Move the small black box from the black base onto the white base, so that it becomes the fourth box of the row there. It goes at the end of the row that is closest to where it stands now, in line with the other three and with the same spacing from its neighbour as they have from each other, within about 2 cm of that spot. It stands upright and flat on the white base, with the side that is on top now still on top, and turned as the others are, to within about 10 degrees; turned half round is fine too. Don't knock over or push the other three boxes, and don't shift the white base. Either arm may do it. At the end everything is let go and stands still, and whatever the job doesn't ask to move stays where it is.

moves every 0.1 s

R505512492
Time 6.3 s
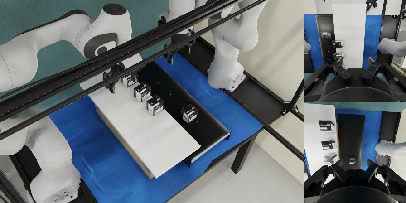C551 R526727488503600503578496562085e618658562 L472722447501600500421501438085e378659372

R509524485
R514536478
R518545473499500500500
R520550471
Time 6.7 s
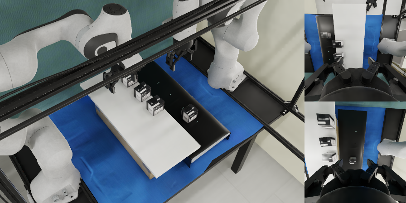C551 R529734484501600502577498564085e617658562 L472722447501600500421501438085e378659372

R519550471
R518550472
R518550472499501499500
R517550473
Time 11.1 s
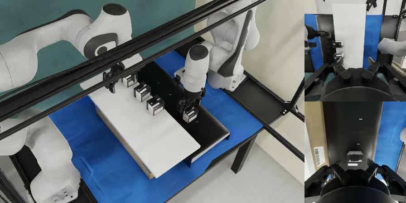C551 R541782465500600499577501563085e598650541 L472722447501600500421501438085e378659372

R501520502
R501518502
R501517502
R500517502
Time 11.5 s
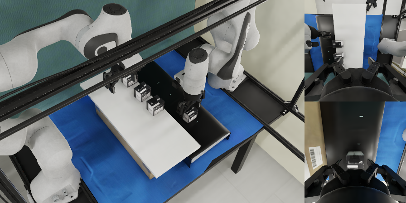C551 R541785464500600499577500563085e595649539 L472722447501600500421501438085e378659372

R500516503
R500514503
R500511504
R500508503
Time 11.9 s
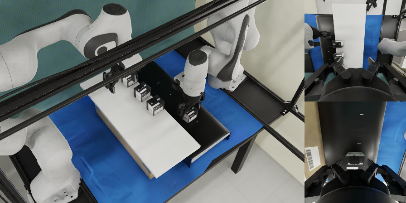C551 R541788464501600499577500563085e593649537 L472722447501600500421501438085e378659372

R499507503
R499506503
R499506503
R499506504
R499505503
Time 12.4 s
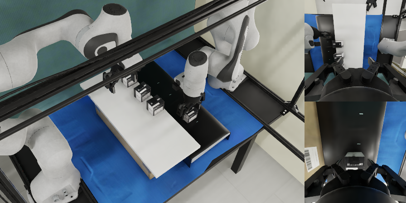C551 R541789465501600499578500563085e593649536 L472722447501600500421501438085e378659372

R499503502
R498501501
hold
R498498501
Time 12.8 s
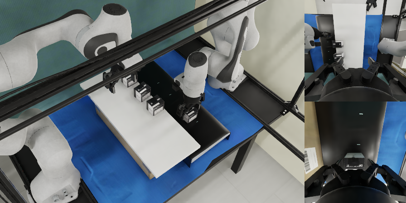C551 R541790465501600500577500563085e592649535 L472722447501600500421501438085e378659372

R499498500
hold
hold
hold
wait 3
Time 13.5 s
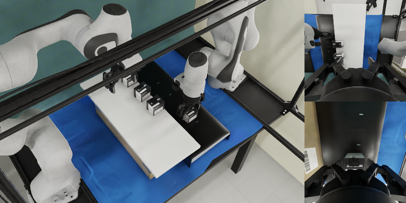C551 R541790465500600500577500564085e592649535 L472722447501600500421501438085e378659372

R500498500500501500460
R500498500500501500460
R500498500500500500460
R500499500500500500460
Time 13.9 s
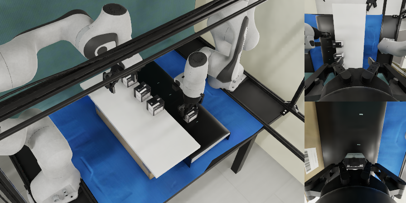C551 R541789465500600500578500563052e592649535 L472722447501600500421501438085e378659372

R500499500500500500460
R501500501500500500460
R501500501500500500460
R501500501500500500460
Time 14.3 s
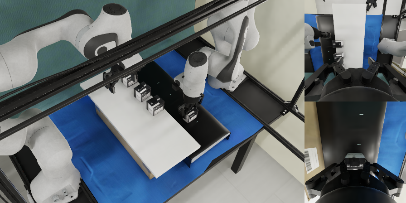C551 R541789465500600500578500563048e593649536 L472722447501600500421501438085e378659372

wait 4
R500477496
R498454490
R492433481
R486420473
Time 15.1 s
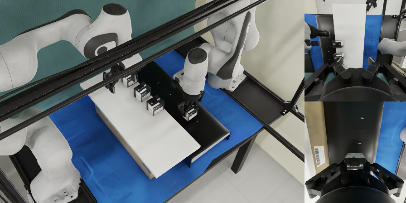C551 R539779462500600501578499563048e596650539 L472722447501600500421501438085e378659372

R479421466
R473428462
R468448462
R465466463
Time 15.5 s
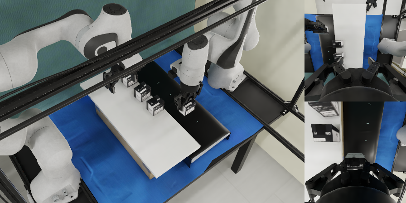C551 R534759453498600499577503563048e600650543 L472722447501600500421501438085e378659372

R465481465502500497490
R471494470503500496490
R473506473503499496490
R476513476502499496490
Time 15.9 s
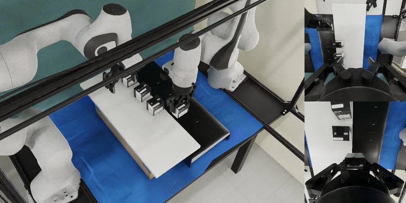C551 R526753444498600499577502563048e593649537 L472722447501600500421501438085e378659372

R478515479502500497490
R480514481
R482511483
R484509484
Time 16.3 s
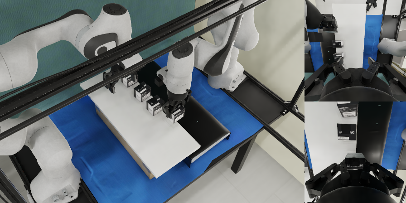C551 R522756441499600501577500563048e588650532 L472722447501600500421501438085e378659372

R485508485
R485508486
R486508486
R485509487
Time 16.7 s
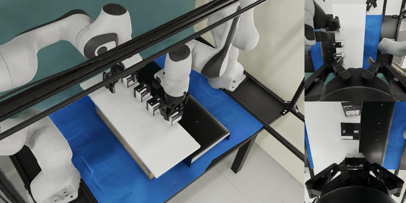C551 R520757439499600501577500563048e585650529 L472722447501600500421501438085e378659372

R487508488
R489507490
R491506492
R492505493
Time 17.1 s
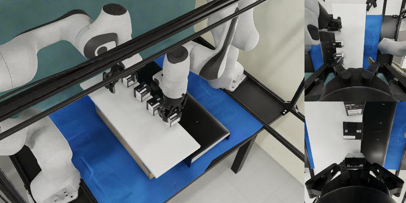C551 R518758438500600501578500563048e583650528 L472722447501600500421501438085e378659372

R493504493
R494504494
R495504495
R498503497
